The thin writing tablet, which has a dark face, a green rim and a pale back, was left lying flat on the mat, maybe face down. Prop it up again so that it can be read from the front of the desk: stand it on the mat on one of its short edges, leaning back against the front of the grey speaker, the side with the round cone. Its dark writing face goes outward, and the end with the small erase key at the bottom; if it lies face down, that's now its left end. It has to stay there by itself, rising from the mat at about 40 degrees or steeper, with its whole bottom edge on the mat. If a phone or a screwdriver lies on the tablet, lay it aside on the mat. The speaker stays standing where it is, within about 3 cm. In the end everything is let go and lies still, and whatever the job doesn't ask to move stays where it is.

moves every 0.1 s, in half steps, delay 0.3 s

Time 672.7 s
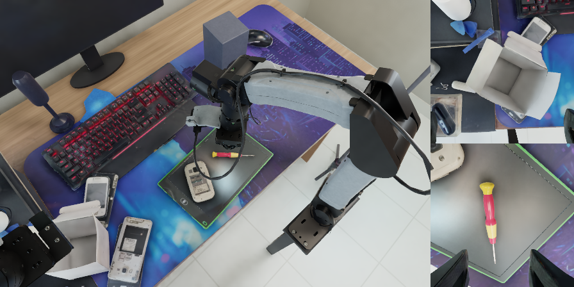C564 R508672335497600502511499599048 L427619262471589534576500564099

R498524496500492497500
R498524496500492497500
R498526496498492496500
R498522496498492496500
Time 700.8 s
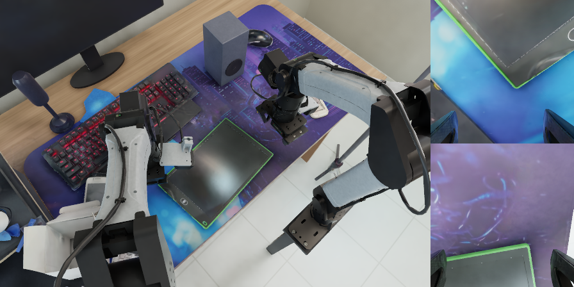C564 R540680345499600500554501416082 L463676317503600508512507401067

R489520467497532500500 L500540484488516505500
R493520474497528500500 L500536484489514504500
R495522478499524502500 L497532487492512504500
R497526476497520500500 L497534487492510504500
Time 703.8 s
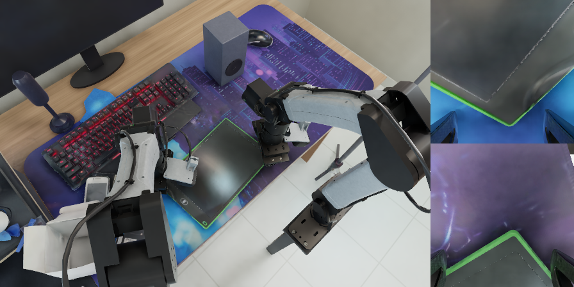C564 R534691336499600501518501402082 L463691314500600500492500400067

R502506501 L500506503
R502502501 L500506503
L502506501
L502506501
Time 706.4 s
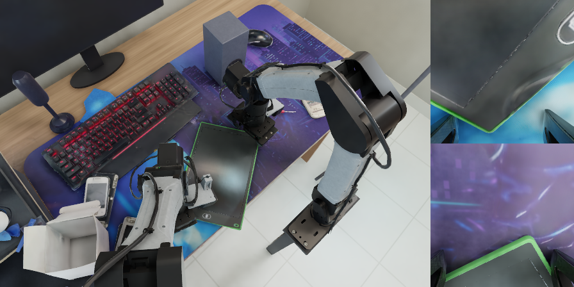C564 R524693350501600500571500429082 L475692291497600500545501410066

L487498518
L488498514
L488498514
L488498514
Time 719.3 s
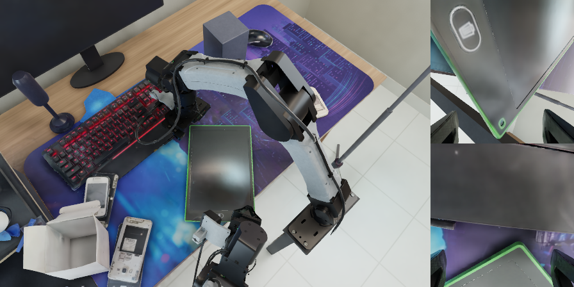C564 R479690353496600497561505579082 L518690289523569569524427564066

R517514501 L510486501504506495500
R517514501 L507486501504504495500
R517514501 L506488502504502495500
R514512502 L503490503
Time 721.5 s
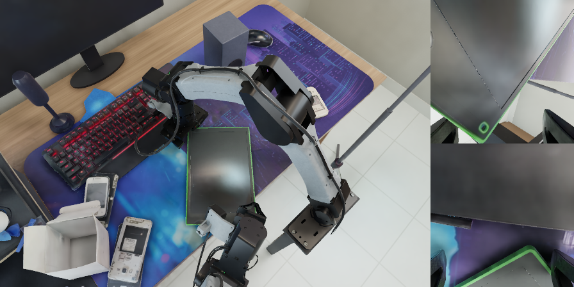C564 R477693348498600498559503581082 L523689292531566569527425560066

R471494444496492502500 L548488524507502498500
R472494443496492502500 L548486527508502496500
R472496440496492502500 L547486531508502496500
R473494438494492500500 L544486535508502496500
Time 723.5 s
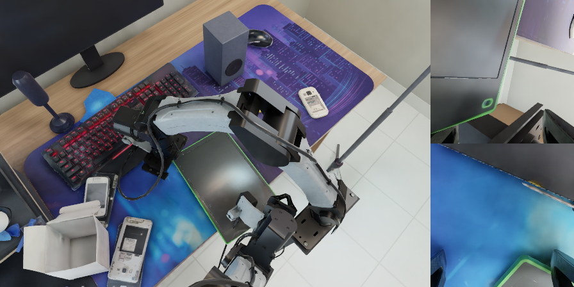C564 R466693327497600500542501591082 L542688297544560568530420552066

R501494467490502499500 L510500516505498504500
R502494470492502501500 L504500514
R501496477493502499500 L499498510
R503496484 L498500506
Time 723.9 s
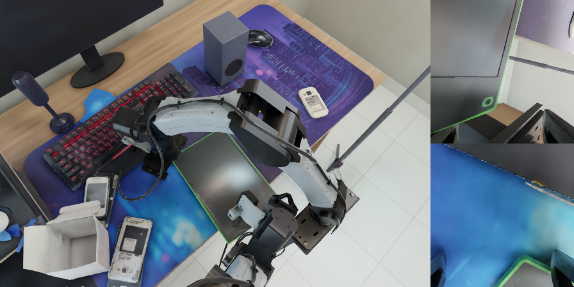C564 R466693326497600499542502591082 L543688298544559568530419551066

R503496490 L493502505
R504496493 L492504504
R502496494 L492504504
R504498495 L492504504
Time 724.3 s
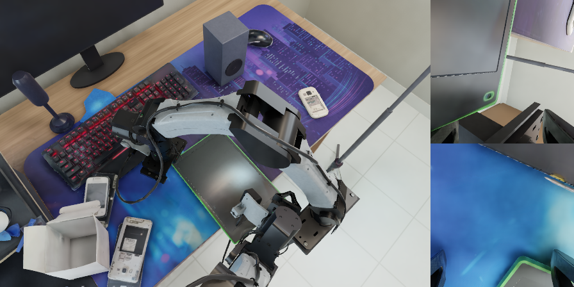C564 R466692324497600497542504591082 L545688299544558568530419550066

R504498495 L492504504
R500476503 L491498492
R498456509498504499500 L489490483497496503500
R511454527500518500500 L473482470493494505500
R518462550505534507500 L464468459493494502500
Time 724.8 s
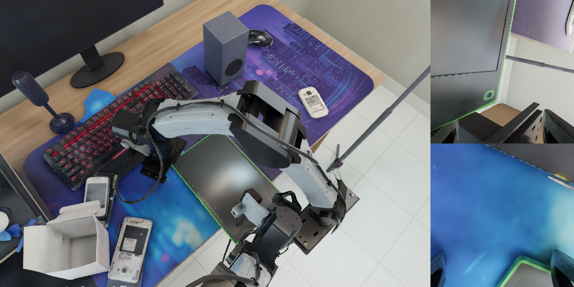C564 R466692323497600496542505591082 L545688299544558568530419550066

R523464569511544512500 L465458452493498496500
R537468581512552510500 L462466449488500495500
R538474582514552509500 L457478451484502494500
R541480576513552506500 L455482454482502493500
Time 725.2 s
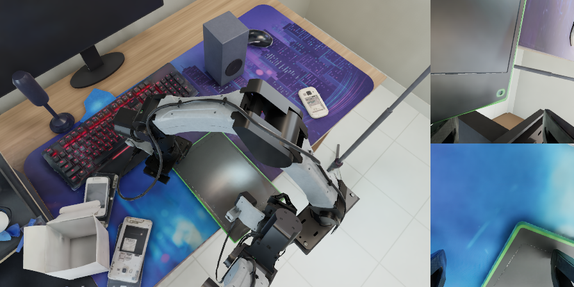C564 R471689322502599490550507586082 L539686296536562569534422553066

R542482574512552505500 L456486453480502493500
R542480577513552506500 L460490451480504493500
R542478580513554506500 L463494453480506493500
R545478580515554504500 L464500456480506493500
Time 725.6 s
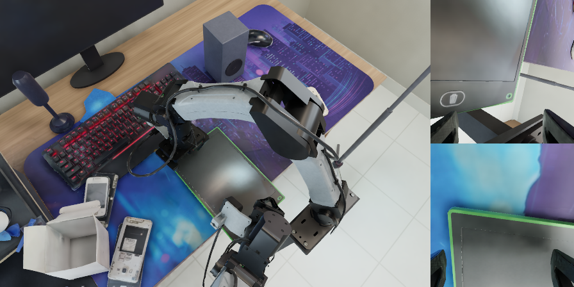C564 R479688330500600490572507569082 L529682292529568568534427559066

R545480580515552504500 L462506458477506493500
R547482578515552504500 L464508459477506493500
R547482578516552503500 L467512465478506492500
R548482580516552503500 L472512468478506492500
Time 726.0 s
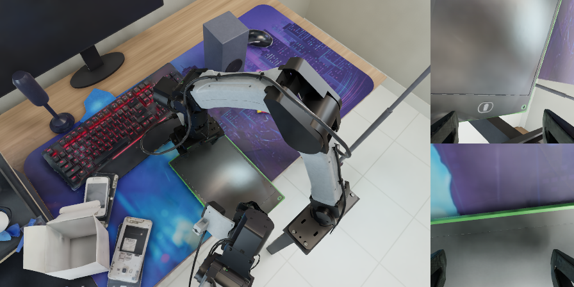C564 R488688337498600491588506547082 L518680289522575563533434567066

R531482565516536503500 L493506474485508490500
R522498558516528503500 L503508481488510487500
R516510550516520503500 L507508488488508487500
R520518548514518502500 L504514485486506488500
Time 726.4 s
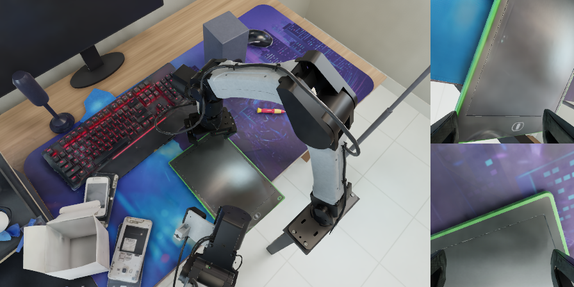C564 R496687344496600492597506522082 L507684285515583554533444576066

R518514547514516499500 L510516485486508488500
R512506542514510499500 L516512490490506487500
R508502538514506499500 L522512492490506487500
R508504538513504497500 L524514494490506487500
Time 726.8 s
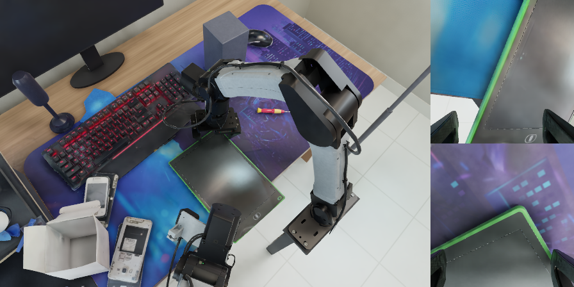C564 R498690346494600493599507512082 L503686285513585550533449579066

R509506536513502497500 L524510497493506486500
R508508538513502497500 L526506501494506485500
R509508536513502497500 L524506502494504485500
R509508536513502497500 L527502502497504485500
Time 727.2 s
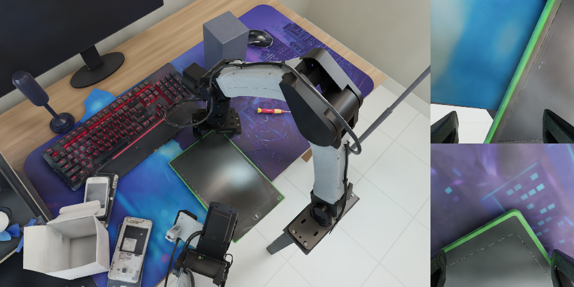C564 R498691347494600494599507509082 L501690284511588546533453582066

R509508536513500497500 L530494502499506483500
R509508536513500497500 L528490500499506483500
R509508536513500497500 L530490499499506483500
R509508536513500497500 L530492499499506483500
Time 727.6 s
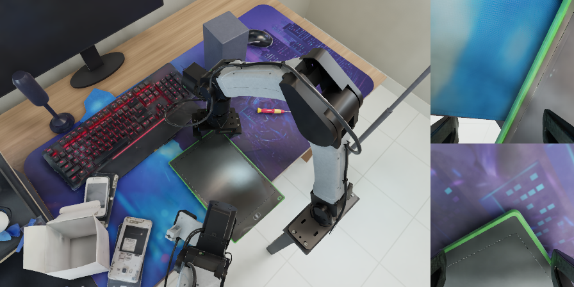C564 R498691347494600494599507509082 L501692284510589544534455583066

R509508536513500497500 L528492498499506483500
R509508536513500497500 L525492498500504484500
R509508536513500497500 L521492500500504487500
R509510536513500497500 L516492500501502490500
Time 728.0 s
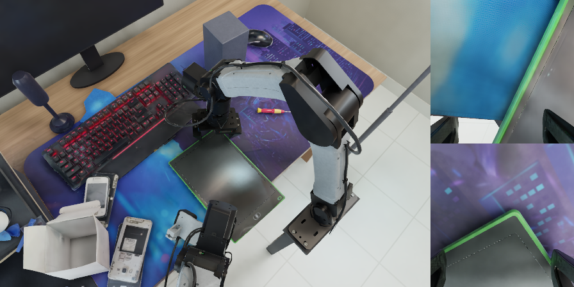C564 R498691347494600494599507509082 L501692284511589544533455583066

R509508536513500497500 L510494501501500493500
R509508536513500497500 L504494501
R509510536513500497500 L502494501
R509510536513500497500 L500496503
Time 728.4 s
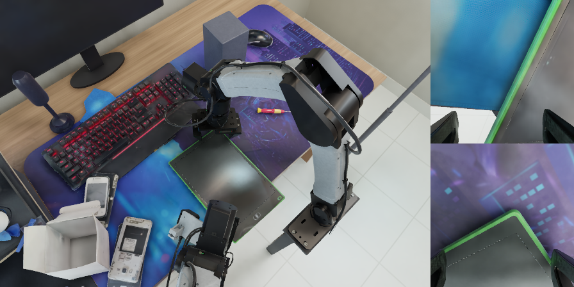C564 R498691347493600494599507509082 L504692284516589543533454582066

R509508536513500497500
R509508536513500497500
R509510536513500497500
R502494538513500497500
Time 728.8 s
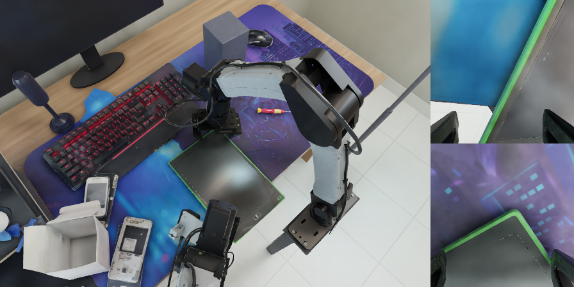C564 R498691347493600494599507509082 L504691284517588544532453582066

R498480540513498497500
R496478541513498497500
R493476546516498500500
R491488548516498500500
R494496545516498500500
R494502545516498500500
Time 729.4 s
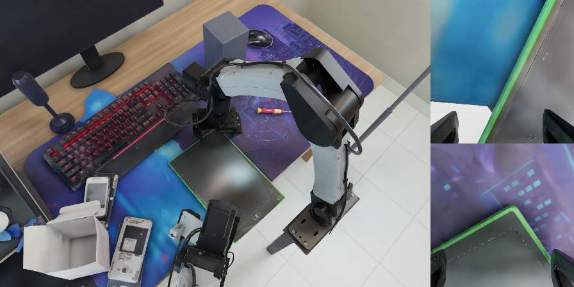C564 R498690347494600493599506509082 L504691284517588544532453582066

R498508543514498499500
R498510543514498499500
R501514540513498497500
R503520537511498496500
R504520535511498496500
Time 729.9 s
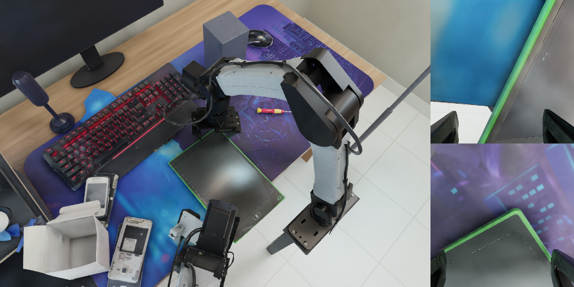C564 R498689347493600494599507509082 L504691284517588544532453582066

R507518532509498495500
R510514532509498495500
R510514532509498495500
R510514532509498495500
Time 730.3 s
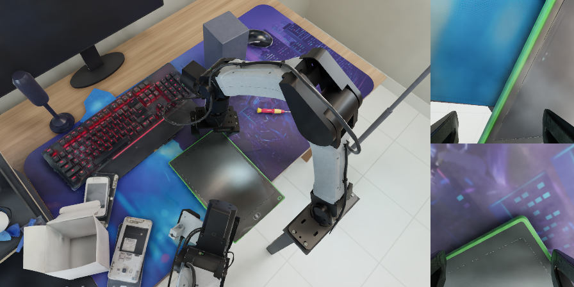C564 R497690348492600495599509509082 L504691284517588544532453582066

R507512532509498495500
R510510529508498494500
R508510525508498494500
R503504521508498496500
R499498520508498499500
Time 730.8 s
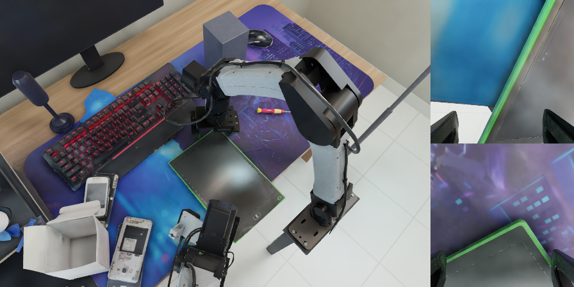C564 R497691349492600495599508509082 L504691284517588544532453582066

R500498513
R498496509
R496496505
R495496503
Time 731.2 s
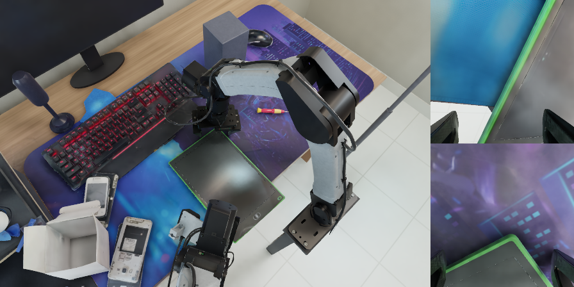C564 R498692351494600498599506510082 L504691284517588544532453582066

R496496502
R497496500
hold
hold
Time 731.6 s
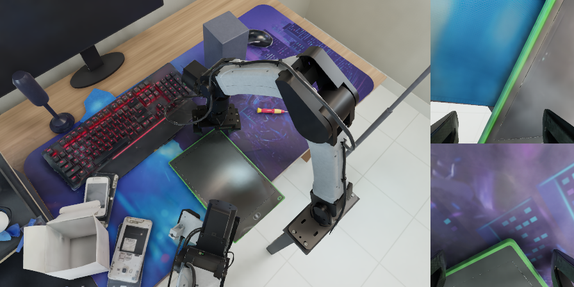C564 R498692352495600499599505510082 L504691284517588544532453582066

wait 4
R492498494 L509500511
R485498490 L518500523
R478498486500496500500 L523500522503500500500
R473498488500490500500 L527502512
R469502484498482499500 L526502503506498500500
R469508481497476497500 L526502506508496499500
R469508481497472497500 L529502506510496498500
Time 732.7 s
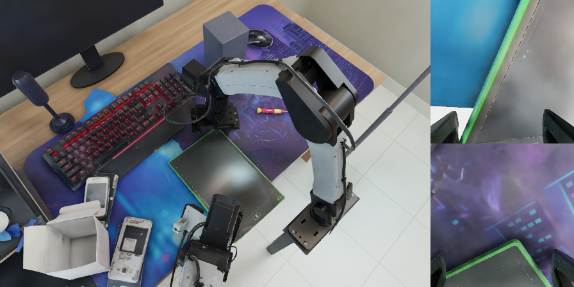C564 R496691352493600500599506511082 L507690287519587545532451581066

R467508477497468497500 L524510499507494498500
R468510473495466496500 L521514497506494500500
R468510473495466496500 L518520494504494501500
R469510471495466496500 L516526490502494501500
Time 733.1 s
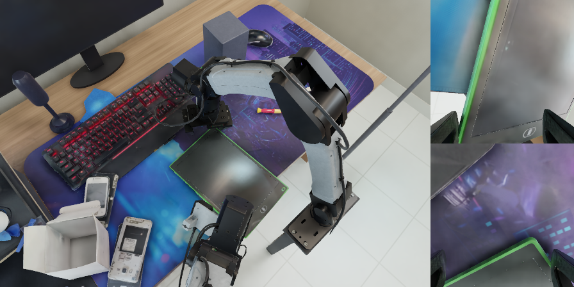C564 R491691353493600501598507520082 L513688290522583552532444576066

R469510471497466497500 L515528489502494501500
R470510470497466497500 L513528490502494501500
R470510470495466496500 L513528490503494503500
R472510468495464496500 L514528493503494503500
